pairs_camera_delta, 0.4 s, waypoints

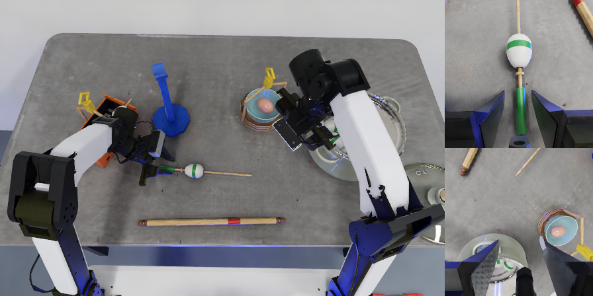R 173 -40 730, -6 31 95, -59 -78 22, 57. L -155 54 900, 62 39 68, -13 91 -40, 38. Camera 852, 2 -45 -89

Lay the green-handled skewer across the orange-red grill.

R: position x=+0 y=+0 z=+0 grip=+1 | L: position x=+1 y=+14 z=+3 rotation rx=-3.5 ry=-0.1 rz=-0.2
